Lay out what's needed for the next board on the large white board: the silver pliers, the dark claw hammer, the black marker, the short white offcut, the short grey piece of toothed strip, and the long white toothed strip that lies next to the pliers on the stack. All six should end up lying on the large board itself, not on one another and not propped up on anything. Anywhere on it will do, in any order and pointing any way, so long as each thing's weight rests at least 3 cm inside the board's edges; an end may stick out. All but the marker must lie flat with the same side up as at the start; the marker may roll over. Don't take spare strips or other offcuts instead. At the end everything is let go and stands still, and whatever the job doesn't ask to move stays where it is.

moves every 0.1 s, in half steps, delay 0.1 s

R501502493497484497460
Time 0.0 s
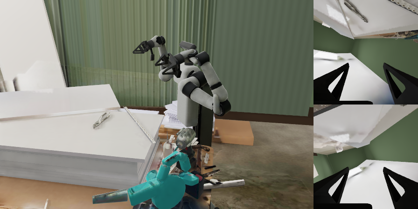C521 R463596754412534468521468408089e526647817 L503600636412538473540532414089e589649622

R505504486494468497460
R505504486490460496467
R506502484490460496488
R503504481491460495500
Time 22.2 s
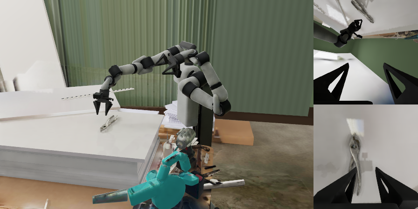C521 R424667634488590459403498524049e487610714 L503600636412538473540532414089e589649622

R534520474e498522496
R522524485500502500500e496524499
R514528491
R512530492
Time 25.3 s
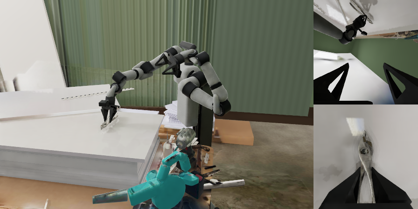C521 R430671632489591460403499526027e485617716 L503600636412538473540532414089e589649622

R469464556500504500490
R468484566500506497490
R464490570501506499490
R467494567500506500490
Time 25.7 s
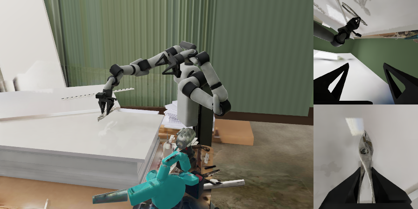C521 R424667644488591461404500529027e479616726 L503600636412538473540532414089e589649622

R471496565500506500490
R471496565500506497490
R470496567501506499490
R473494567500508500490
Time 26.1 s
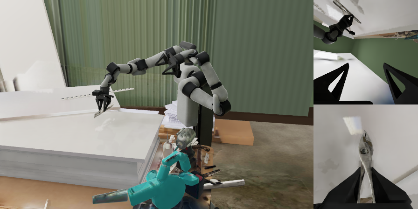C521 R418668658488592463406501534027e475617737 L503600636412538473540532414089e589649622

R477490565499508499490
R475492567499508499490e494482551
R471488568499508499490e497476551
R468480568500508503490
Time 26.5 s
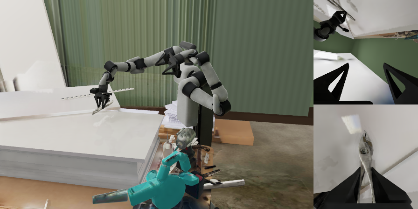C521 R415669670489593464408504539027e474617746 L503600636412538473540532414089e589649622

R471476563497510503490
R478476561497510503490
R478480564499510501490
R477486568500512500490e505480545
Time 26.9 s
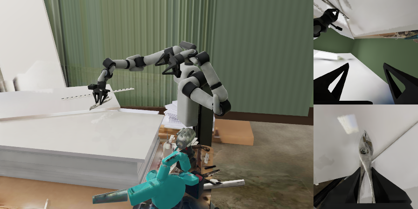C521 R410667683485593466411502545027e473615755 L503600636412538473540532414089e589649622

R476484569497512500490e507476544
R475480567499510504490
R474480568499512504490
R477482562497512503490
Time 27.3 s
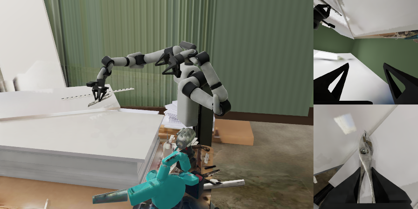C521 R405666700483593468416503554027e475613765 L503600636412538473540532414089e589649622

R478484564497512503490
R478486566497512503490
R478486566496512504490
R477486565496512504490
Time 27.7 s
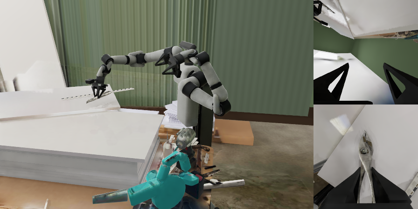C521 R402666714480593470421503561027e476612773 L503600636412538473540532414089e589649622

R478488566496514504490e515482535
R480488565496514504490e516480533
R478486569499514504490
R478484569497514506490
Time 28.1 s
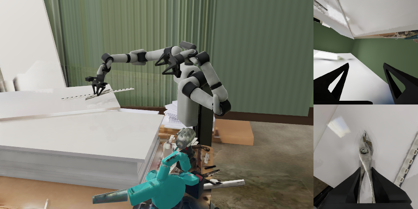C521 R398666729476593472427502568027e479610780 L503600636412538473540532414089e589649622

R480486565497514506490
R480486568497514506490
R480484565497514506490
R480482565497514506490
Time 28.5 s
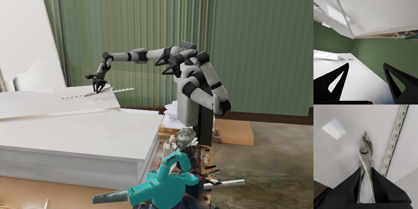C521 R396666743473593474434501575027e482609786 L503600636412538473540532414089e589649622

R480482568497516506490
R480482568497516506490
R480482571497516506490
R481484569496516507490
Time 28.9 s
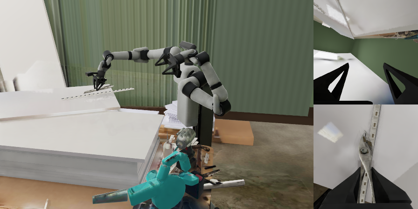C521 R393665755469592478442500581027e484608789 L503600636412538473540532414089e589649622

R481486569496516507490
R481492569497516506490
R481496563499514507490
R485494538497508506490
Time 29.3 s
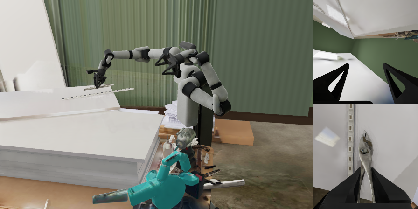C521 R391665770465592481451500587027e486608793 L503600636412538473540532414089e589649622

R487502526499506504490
R487506521499504504490
R487508521499504504490
R490504518499504504490
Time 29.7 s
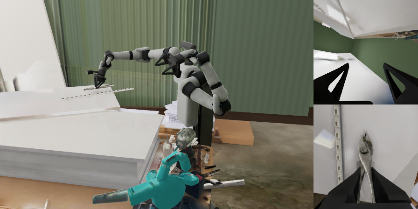C521 R390669776464592483455499590027e486609794 L503600636412538473540532414089e589649622

R491500508497502506490
R490500499497500506490
R491502498
R490500493
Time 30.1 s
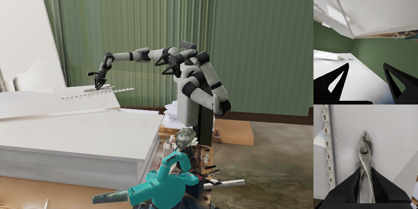C521 R390672779464592484457499590027e486611795 L503600636412538473540532414089e589649622

R491498492
R491500492e500512506
R493502493e499514504
R494500495499500504519
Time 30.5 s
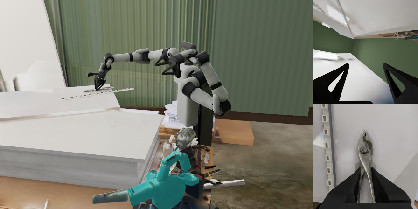C521 R389673778462591482457499590027e486612795 L503600636412538473540532414089e589649622

R497498500500502503519
R497494497499500501517
R497494495
R497494492
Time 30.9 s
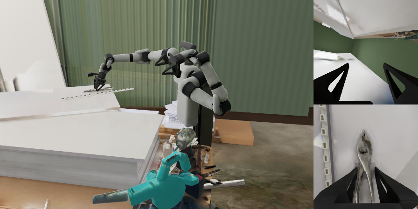C521 R389673779461591484457498590044e486613796 L503600636412538473540532414089e589649622

R495494493
R497496495
R498496496
R498498496
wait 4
R500474500
R500448500
R503428508
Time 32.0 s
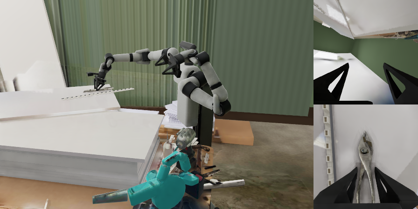C521 R389670779462591482457499590044e487611796 L503600636412538473540532414089e589649622

R505426512
R516436525
R520442537
R525446547
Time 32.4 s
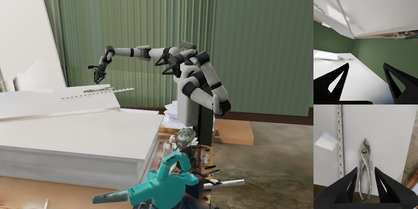C521 R390656781461590481456500590044e489605797 L503600636412538473540532414089e589649622

R528454549
R533462553
R534464558
R523478540
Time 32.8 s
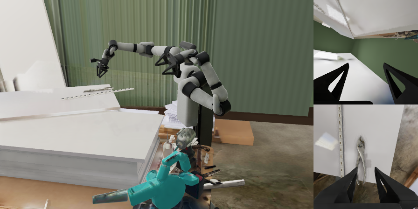C521 R395648788461590481456500590044e494601800 L503600636412538473540532414089e589649622

R511494521
R504506504
R506506500
R504506501
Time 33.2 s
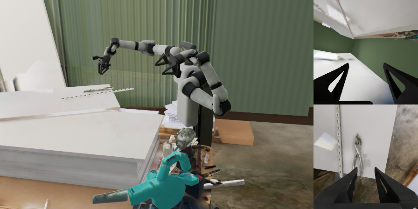C521 R396645792460590482457499590044e496599801 L503600636412538473540532414089e589649622

R504506501
R504504501
R501502501
hold
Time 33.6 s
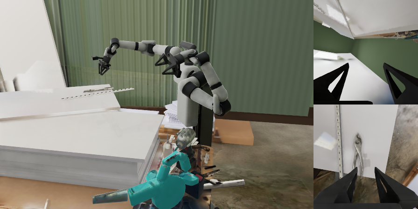C521 R397646792461590482457499590044e496599801 L503600636412538473540532414089e589649622

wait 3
L499500501e499498499
L495502503500502497500e497494497
L488504508500506494500e494488492
L478506513500510492500e489482488
L474506517498512490500e486476485
L470508522498514487500e485470484
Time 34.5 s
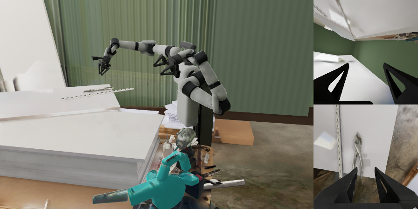C521 R397646792461590483457499590044e496599801 L500602638413543478538530412089e587646620

L466512526499516486500e482464481
L465514527499518483500e480458480
L463516529498518482500e478452480
L461520529496518478500e478446480
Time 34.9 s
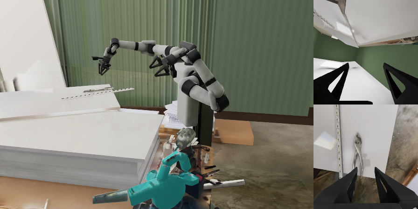C521 R397646792461590483457499590044e496599801 L493606643417554488530527409089e584638616

L462526530494518476500e476440481
L465530530496518475500e478436486
L469534529496516472500e478434488
L473538521495514469500e478428491
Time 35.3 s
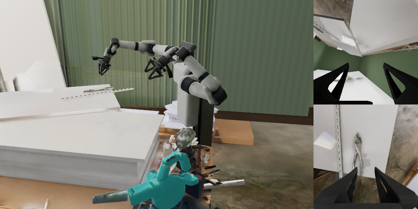C521 R397646792461590483457499590044e496599801 L486612648426567496524521405089e580629614

L478540518495512469500e480426495
L484544512497508468500e484424499
L492550506495506466500e486422504
L500552500495504463500e488420508
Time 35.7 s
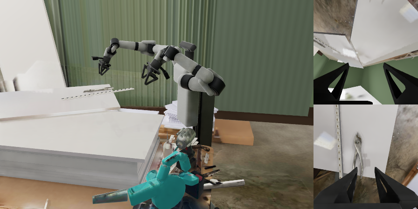C521 R397646792461590483457499590044e496599801 L482622651445583499521513403089e576613613

L508562494499500459500e489422512
L516556485498494460500e497420519
L524536479494492468500e504418525
L534540471494490468500e509422529
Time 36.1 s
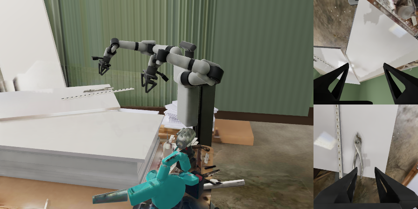C521 R397646792461590483457499590044e496599801 L484634649468595500527509404089e575600615

L543538464497484468500e513428533
L552530460497480470500e518430540
L557526457500478473500e521434543
L561518455500476476500e524438545
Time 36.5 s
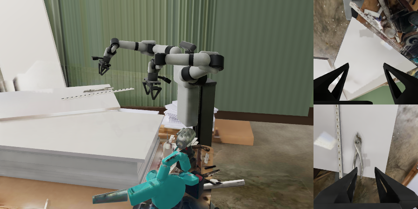C521 R397646792461590483457499590044e496599801 L495644642494600499541501409089e578585623

L567512455502472477500e525442550
L571506454502468480500e528446552
L574504456502468483500e531452555
L574500462502468486500e533458556
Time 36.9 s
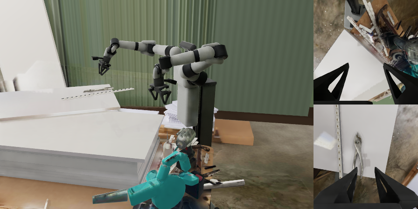C521 R397646792461590483457499590044e496599801 L510647634510599503558496419089e583575632

L573496469504466490500e536464556
L575494473504466493500e536468556
L572492479505466494500e536472556
L567492485505468497500e534478555
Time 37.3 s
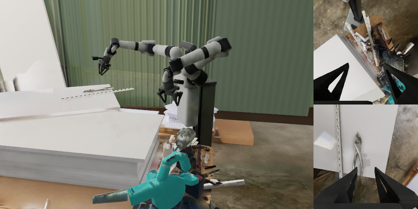C521 R397646792461590483457499590044e496599801 L525648629517598511575495435089e589569642

L563492489506470500500e531482552
L556492494504472501500e531486549
L552492496504474501500e528490547
L547494499506476503500e525492541
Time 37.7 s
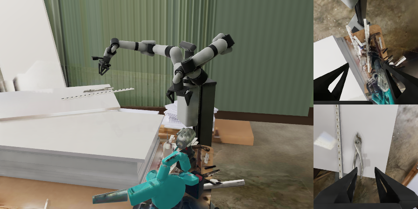C521 R397646792461590483457499590044e496599801 L535648629515597518586497449089e595566651

L538496499503478503500e520494537
L531496501503482503500e519496533
L526496501503486503500e517498526
L519498503502490504500e512500519
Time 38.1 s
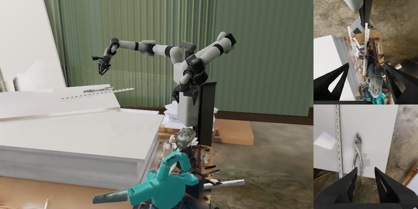C521 R397646792461590483457499590044e496599801 L543647630511596524592500462089e598566657

L511496499500494503500e509500514
L504496498e505500507
L501498499
L503500497
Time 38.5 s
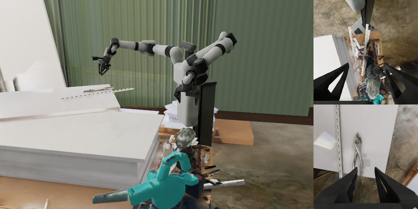C521 R397646792461590483457499590044e496599801 L544647630509596525593501464089e600566658

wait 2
L505524494503496500460
L508552491505492497460
L507568493508492497470
L504568496510494498491
